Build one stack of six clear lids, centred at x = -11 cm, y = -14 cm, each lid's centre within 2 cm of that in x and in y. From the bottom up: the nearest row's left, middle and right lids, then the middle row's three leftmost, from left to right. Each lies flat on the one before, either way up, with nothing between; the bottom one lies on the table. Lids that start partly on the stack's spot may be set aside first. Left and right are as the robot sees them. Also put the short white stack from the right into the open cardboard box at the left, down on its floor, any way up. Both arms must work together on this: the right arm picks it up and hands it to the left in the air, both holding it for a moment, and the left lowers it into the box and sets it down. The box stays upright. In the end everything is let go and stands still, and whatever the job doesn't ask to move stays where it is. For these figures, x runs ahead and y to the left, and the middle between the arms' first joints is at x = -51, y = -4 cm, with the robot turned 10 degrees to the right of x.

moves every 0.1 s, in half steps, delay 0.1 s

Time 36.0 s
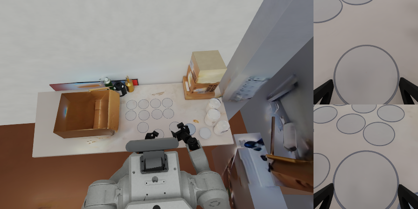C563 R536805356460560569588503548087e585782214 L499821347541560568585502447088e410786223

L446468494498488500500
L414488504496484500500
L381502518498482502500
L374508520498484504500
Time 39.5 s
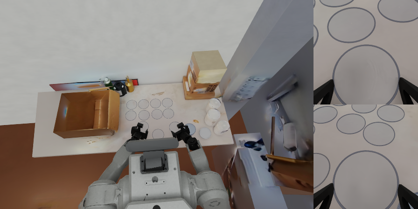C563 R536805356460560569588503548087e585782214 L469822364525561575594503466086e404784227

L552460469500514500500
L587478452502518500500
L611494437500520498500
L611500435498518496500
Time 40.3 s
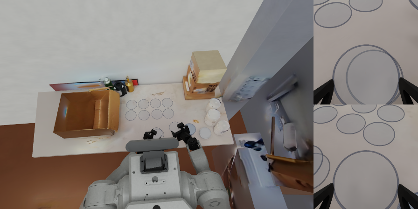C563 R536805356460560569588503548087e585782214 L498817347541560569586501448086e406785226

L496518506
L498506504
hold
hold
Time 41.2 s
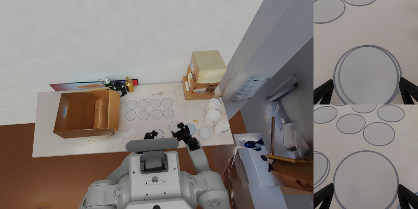C563 R536805356460560570588503548087e585782214 L498820347541560568585502447088e405785227

L451472507500476500500
L424490529498470500500
Re514498505 L394504559496464502500
Re516496505 L389506569498462500500
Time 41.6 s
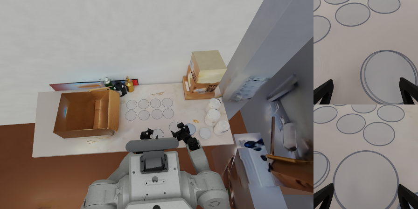C563 R536805356461560570588503548087e585782214 L487815351529560575593502462088e408785222

L389508575498462500500
L393510571498464500500e523512522
R476506494500498500500 L393508565498466500500e520512525
R455512489 L389500565500466500500
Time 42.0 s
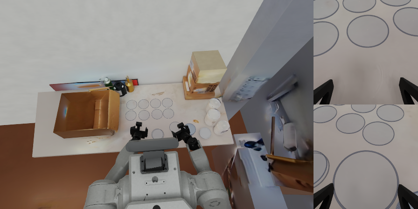C563 R536806356461560569588502548087e587781214 L464816365509561579599503487088e413787224

R417522478498494500500 L398500557500466500500
R395528475500494502500 L425508547498470498500
R385528474500492502500 L463516542498484498495
R391532475500494502500 L483520543498496498495
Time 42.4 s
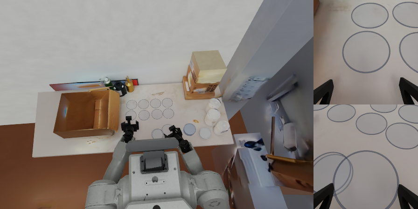C563 R519809351457560568585502552087e582783213 L445816377491560579600504509088e418790230

R415534482500494500500 L492516536500500500504e487500537
R435536488 L494514528500500500505
R466536494500498500500 L499512518
R488536499 L497510516
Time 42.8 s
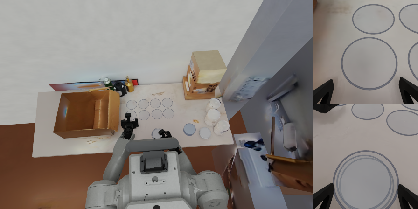C563 R502816347454560566583503556087e575785213 L443819383490561579599503510087e418790236

R498522500 L499506508
R500510500 L502502502
hold
Re510500507
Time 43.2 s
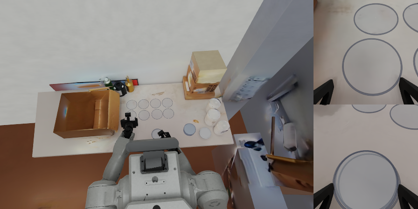C563 R502820347454560565583503556087e574785213 L442820384490561579599504510087e418790237

Re510500507
L502502498
L502502500
hold
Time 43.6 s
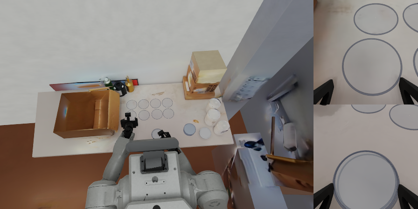C563 R502820347455560566583502556087e575785214 L442820384490561579599504510087e418790237

hold
R500500500500498500514 L508504501
L514510501
R507484492500502500500 L512510505500498498500
R513468485500504500500 L505510508
R543460485498508500500 L499506514
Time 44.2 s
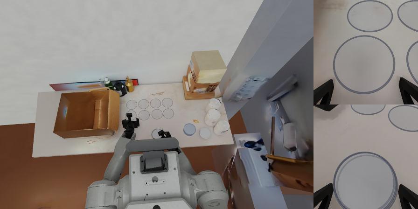C563 R502818347455560566583502556089e576784213 L445822384491561578600502510087e419791238

R575466489498510500500 L495506518
R596472499500512498500 L493506520e489498521
R594480496498510498500 L495506518e489498521
R592482498498510500500 L495504518
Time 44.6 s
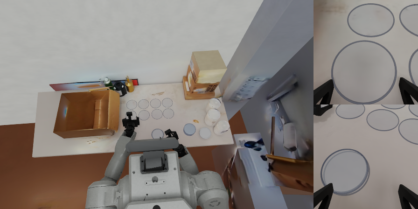C563 R517811346460560570587502549089e580781208 L445822388490560579599502511087e420791240

R592480498498510500500 L493504516
R584482500498510500500 L493504512498500500495
R570484497498508500500 L496504506498500500495
R550490497 L496504502498500502495
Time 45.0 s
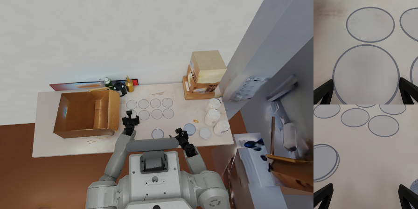C563 R535807348466560572591502542089e584778204 L445822390491560579599502511086e419791243

R536494496498502500500 L496504500498500502507
R518498497 L494498500
R506500496 L494494500
L500472498500506500500e474494504
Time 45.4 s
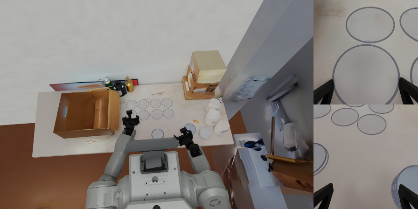C563 R542805348467560573592502540089e587776203 L445822390491561579599502510086e418791243

Re516494501 L502454496500512500500e460488505
Re518494501 L528450474502520502500
L557460452502526502500
L593482424502532502500
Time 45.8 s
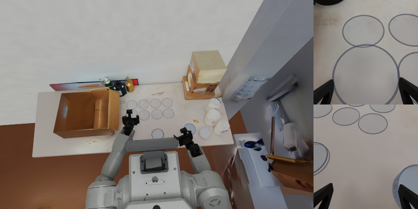C563 R541805347466560572591502540089e588776203 L449814388498560580600502501086e413789242

L607506407498532502500
L603508407498530502500
L596502412500530502500e466484470
L596498416502530502500e465484478
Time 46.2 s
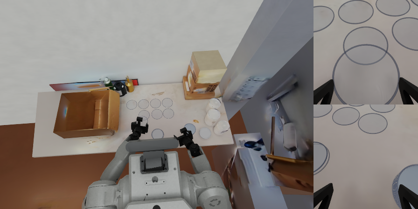C563 R541805347466560572591502541089e589776203 L471815370516561577598501479086e408787235

L594496418502530500500
Re516496503 L585494426502526500500
Re518494503 L583496429502524500500
L568506444502522500500
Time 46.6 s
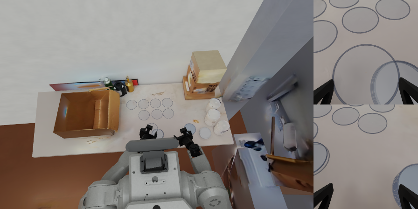C563 R541805347467561572592503540089e589775203 L490814355531561573591502459086e403785232

L551514457502518500500
L524524478502514502500
L506526494502510502500
L496516506
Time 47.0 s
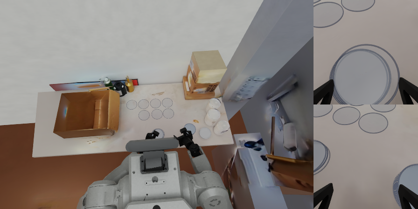C563 R541805347466561572591502541089e591775204 L501817345541561568585501448086e402784231

L494504506
L498498504
L498498502
L498496502
L498496502
hold
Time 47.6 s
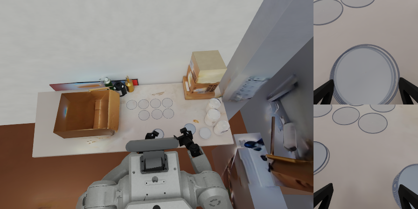C563 R541805347467561572591502540089e591775204 L500819346541561568585502447086e401784232

hold
hold
R518500495500506500500 L500500502500500500514
R539498489500510500500
R580500475500518500500 L494484494500498500500
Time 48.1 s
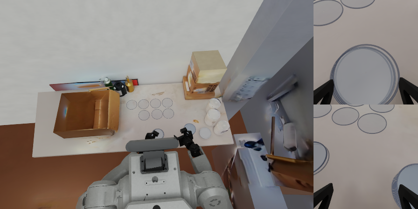C563 R543805347468560573592502539089e591774202 L500819346541561568585502447087e400784232

R606500467498524500500 L487468487500494500500
R627504457496528500500 L461470517500488500500
R630506453496528502500 L439490548496486500500
R632510451498530502500 L418504585496482502500
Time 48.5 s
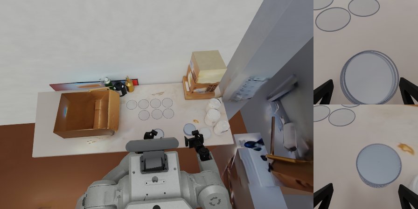C563 R566804342481560577597502523089e589768192 L496813348539560570587501451088e400783231

R626516448498530502500 L411504604500482502500
R605526455496528502500 L413506602500482502500
R593536466496526502500e435506480 L418508593498484500500
R557542494498516502500e445526508 L431510577498486500500
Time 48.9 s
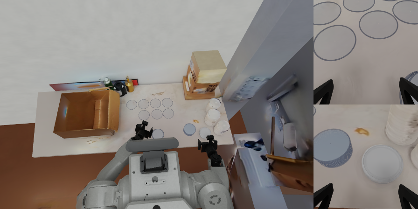C563 R590806334496561579600502504089e584764184 L477814367528561574593503463088e399784237

R523542518500508502500 L437514566498486500500
R502534528 L468518552500492500495
R500522528 L499524542498498498495e505502538
R499518520e480524523 L514520531498500498504e506502536
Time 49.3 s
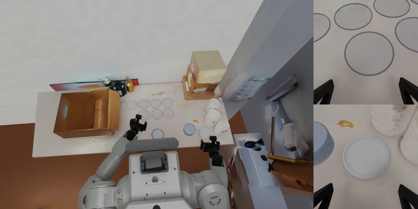C563 R595813336500561579600503498089e577768186 L467817379522561576595503470086e400784244

R499516516e477522520 L512512527500500500505
R497510508 L507506520
R500506502 L507508517
L508506507
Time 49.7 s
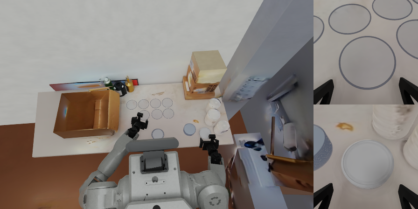C563 R595814339500560580600502498089e575771189 L469820384522561576595503470087e401784249

R500504498 L506504502
R500504496
R500504496
hold
L504504502
L506508504
L505510508
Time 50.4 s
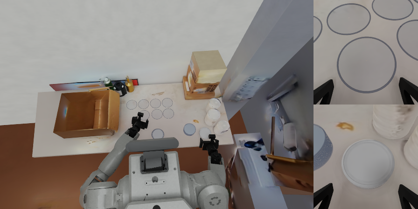C563 R594814339500561580600502499089e575771190 L469821385522561576595503470087e402785250

L505510510
L505508512
L505508514
L507506517
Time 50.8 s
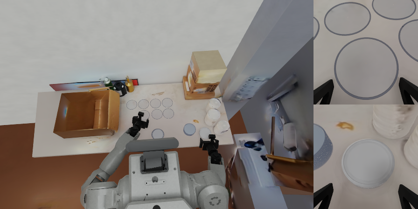C563 R594815339500561580600502499089e575771189 L470822387522561576595503470087e403785252

L507506517
L507504515
L505506512
L504504506498500500495
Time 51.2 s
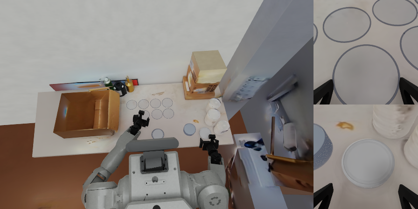C563 R594815339500561580600502499089e575771189 L471822390522561577596503471087e405786254

L504504502498500500495
L502504500498500500495e491496507
L500504500498500500507e489494507
L500498500
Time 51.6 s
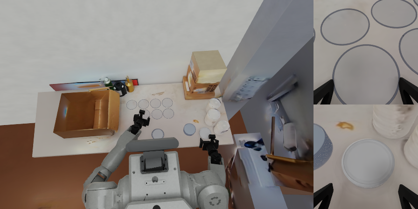C563 R594815339500561580600502499089e575771189 L472822391522561576595502470086e405786255

L494494500
L498474498500504500500
L498456496
L514452467500510500500
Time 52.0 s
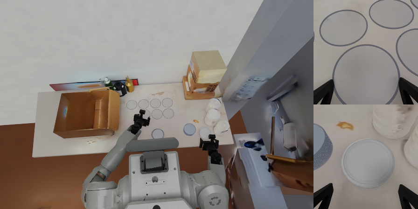C563 R594815339500561580600502499089e575771189 L473820390523561576595502469086e403785256

L534456438500512500500
L557480404500514500500
L568508380498516500500
L573516375496516500500e484496439
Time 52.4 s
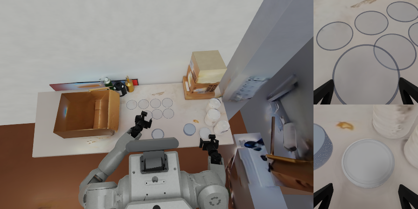C563 R594815339500561580600502499089e575771189 L480811379529559575592503462086e400784251

L564510380496514500500
L553500399500512500500
L548498411502510500500
L539512426500510500500
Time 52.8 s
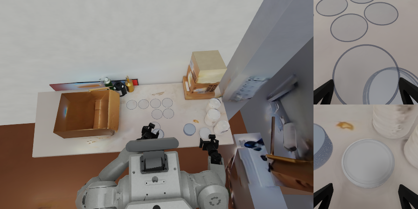C563 R594815339500561580600502499089e575771189 L494812357537560571588502452086e398783241

L534522438498510500500
L516528465498506502500
L505530484500504500500
L498520496
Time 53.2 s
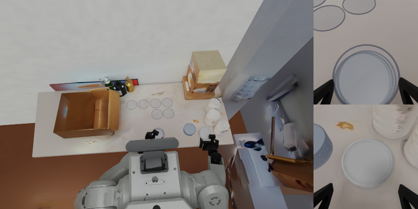C563 R594815339500561580600502499089e575771189 L500816347541560568585501448086e397783236

L494510500
L496504500
L500502498
L500500498
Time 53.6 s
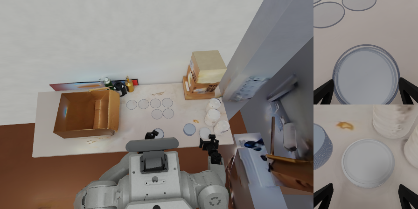C563 R594815339500561580600502499089e575772190 L499818347541560568585502447086e397782236

R501508514 L500500500500500500514
R502518526
R504524536 L492482493500498502500
R501520542 L487464487500496502500
R504516536 L485468539498492500500
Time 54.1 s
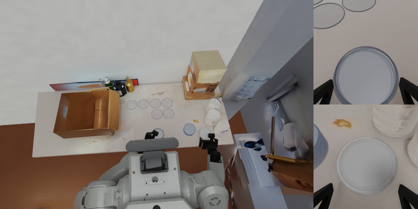C563 R595819343499561579600503498089e575774193 L499816346541560569585502448088e397782237

R502512530 L486490591498490500500
R501504518502500500495e493512518 L483500637500488500500
R501500510502500500495e489508509 L486492653504490500500
R500498504502500500495 L485502631502490500500
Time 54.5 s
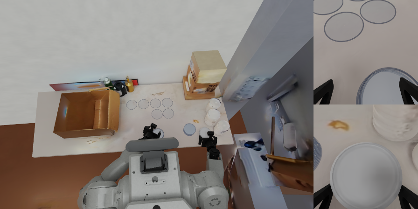C563 R595822347499561579600503499087e576777198 L495815363536561571588502453088e402785244

R500500502500500500495 L482512611500490500500
R502496502500500500495 L497520576498494498495
R502492502500500500495 L512526555498498500495
R500468500500500500507 L520518535500500500504
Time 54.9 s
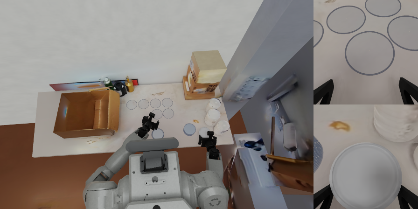C563 R595822347499561579600503499086e575777198 L492817383531561572591503458086e408786257

R498446498 L522510524500500498505
R496422498 L513506517e502498522
R492416495 L509504517e499496522
R494434496 L505502512
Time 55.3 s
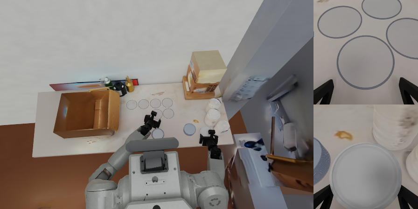C563 R594812347499562579600503499086e575776197 L497820386533562572591501458087e411787261

R494452498 L495498510
R498476500 L498498504
R500492500
hold
